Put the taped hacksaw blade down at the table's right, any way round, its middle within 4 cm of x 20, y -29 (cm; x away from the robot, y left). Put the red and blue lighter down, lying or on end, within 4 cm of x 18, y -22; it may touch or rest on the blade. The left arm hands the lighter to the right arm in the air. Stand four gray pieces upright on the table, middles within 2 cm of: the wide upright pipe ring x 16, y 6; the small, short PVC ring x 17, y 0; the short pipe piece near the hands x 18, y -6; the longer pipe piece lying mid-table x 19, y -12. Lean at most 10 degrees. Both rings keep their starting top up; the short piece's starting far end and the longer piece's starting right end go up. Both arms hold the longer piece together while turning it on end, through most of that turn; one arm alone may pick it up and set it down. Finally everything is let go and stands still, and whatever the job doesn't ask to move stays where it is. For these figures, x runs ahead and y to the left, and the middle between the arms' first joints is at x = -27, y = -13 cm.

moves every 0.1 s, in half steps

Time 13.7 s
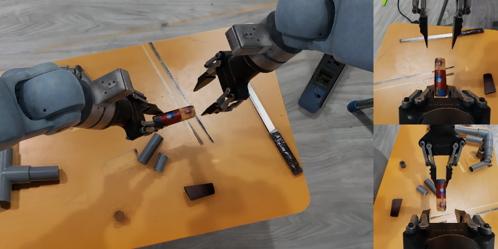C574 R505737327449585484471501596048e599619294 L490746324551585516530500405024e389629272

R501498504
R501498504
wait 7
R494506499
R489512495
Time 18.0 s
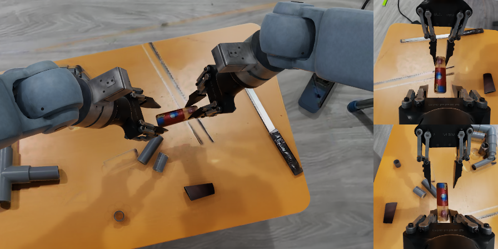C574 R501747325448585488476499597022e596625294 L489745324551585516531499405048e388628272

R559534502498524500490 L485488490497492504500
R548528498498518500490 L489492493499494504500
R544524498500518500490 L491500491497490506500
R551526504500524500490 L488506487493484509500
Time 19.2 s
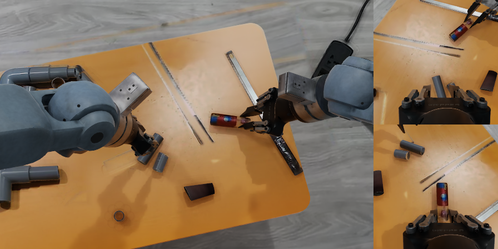C574 R527766326448585507514500599022e613635281 L482752316523596515568495426037e395628278

R499514504 L481532480488472518500
R501506506 L485532478488470518500e540506531
R501502506500500500527 L490528481488474516500e545494537
R499500504500500500527 L484524488490480515500
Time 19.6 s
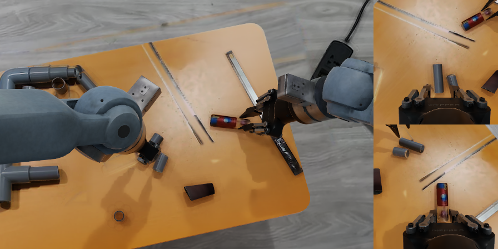C574 R527768326448585507514501599032e612636281 L479758312509599509581498442037e402629283

R499500504500500500523e503508494 L485516496495484511500
R501500504502500500507e505506493 L491512493497490506500e527482521
R502500504 L496508497e523478519
R502500504 L492502503
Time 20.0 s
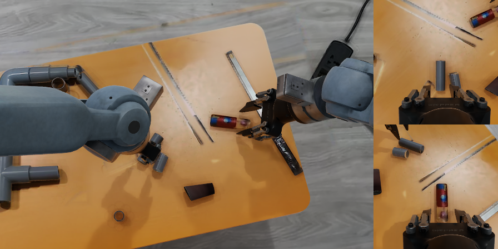C574 R527768326448585507513500599047e612637280 L478760311505600508585500447037e406628286

R502490502 L494502501
R502482502
R501472504
R498470502 Le520472518
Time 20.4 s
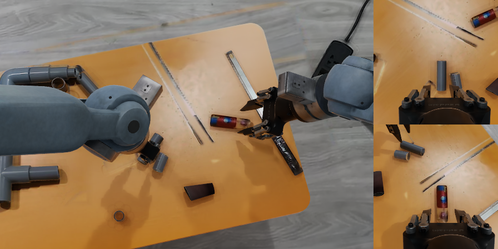C574 R527764326448585507513500599047e614635280 L478760311505600508585500447037e407627287

R499472504 Le525464521
R498478502 L494498503
R501482504 L494500499
R501488504
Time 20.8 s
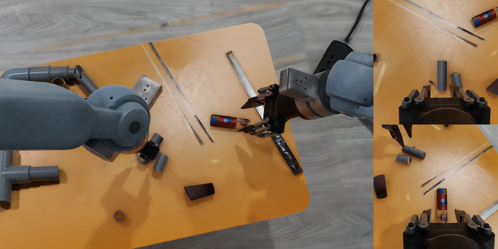C574 R527761326448585507513500599047e615633279 L477760311505600508585500447037e410623289

R501486504 Le518480512
R498484502 Le522474513
R499482504
R499488504
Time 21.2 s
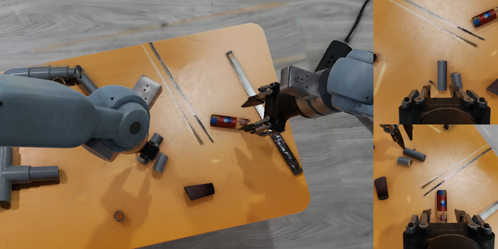C574 R527759326448585507513500599047e616632279 L477760311505600508585500447037e413620291

R501492504
R500496502 Le509492505
R501498504 Le509492505
R501498504
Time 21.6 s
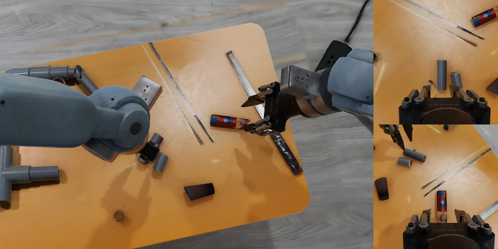C574 R527758326448585507513500599047e616631279 L477760311505600508585500447037e413619291

R501498504
R501498504
R501498504
R501498504
R501498504
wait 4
L502508500
L502514500
L502528500
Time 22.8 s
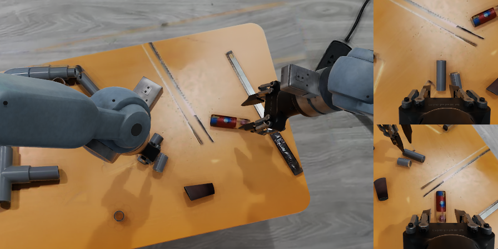C574 R527758326448585507513500599047e616631279 L478761311505600508585500447037e414619292

L502536502
L500536500
L498530502e519512508
L498520502e517502508
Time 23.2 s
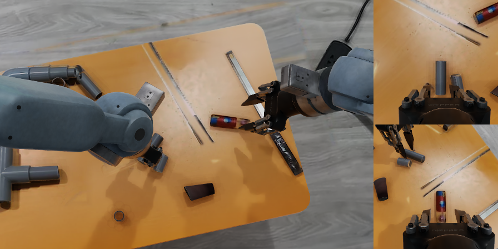C574 R527758327448585507513500599047e616631279 L478767311505600507585500447037e417623293

L498510502
L498504502500498500464
L498502502500498500464
L498502500500500500475
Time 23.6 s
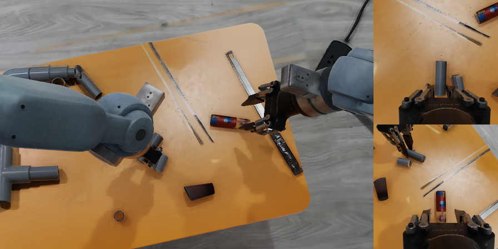C574 R527758327448585507513500599047e616631279 L478768311505600508585500447023e418623293

L498502500500500500478
L498502500500500500478
L498502500500500500478
L498486500
L498470500
L500458502
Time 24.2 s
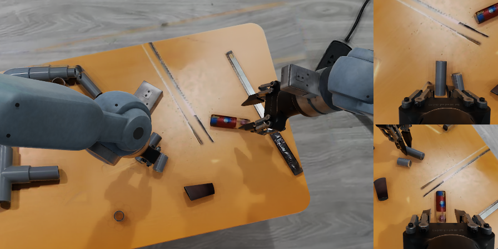C574 R527758327448585507513500599047e616631279 L478765311505600507585500447023e417621293

L504456503
L502472502
L502488502
hold
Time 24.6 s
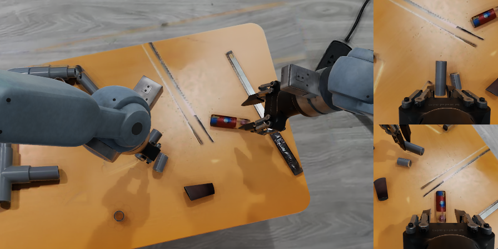C574 R527758327448585507513500599047e616631279 L478760311505600507585500447023e415618292

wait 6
R498498498496502502500 L500494500500502500490
R496496497493504507500 L500488500500504500490
R489492495487510512500 L498472500500510500490
R487490492484514514500 L498460498500516500490
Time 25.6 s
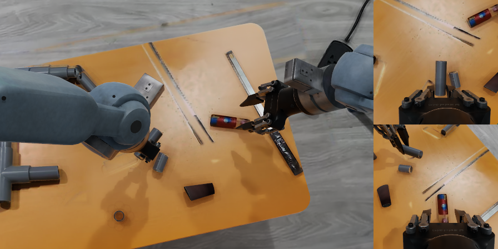C574 R526757326444583505517506598047e616632278 L478757311505600507583500444023e415615292

R481484490480516519500 L496450497502520500490e502440500
R478482489477518521500 L493446491500522500490e504432498
R481482490475518521500 L489450489500520502490
R481482490475518521500 L489458489500518500490
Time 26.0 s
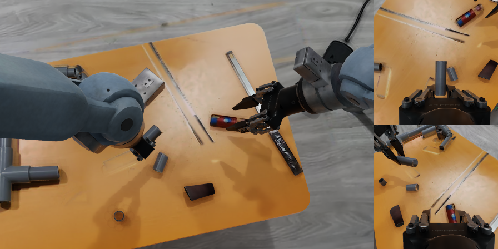C574 R520751323431572499528528592047e617635276 L477746310506600507573500432023e415603291

R481484490475518521500 L490474487500512500490
R478486489475518523500 L491484491500508500490e520456501
R478488489475518523500e502534482 L493494493e533460508
R476490487475518521500 L492496499
